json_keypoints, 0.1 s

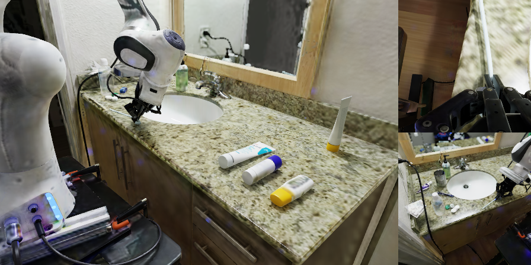R 373 154 19, -2 56 -83, 100 4 0, 6. Camera -98 -579 373, 66 61 -43, 68 -73 2
{"arm": {"points": [375.5, 86.8, 118.2, 359.7, 153.3, 18.7, 385.6, 154.5, 18.7]}}

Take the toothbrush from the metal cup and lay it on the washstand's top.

{"arm": {"points": [386.1, 84.3, 118.0, 373.5, 151.7, 19.1, 393.4, 152.4, 19.0]}}
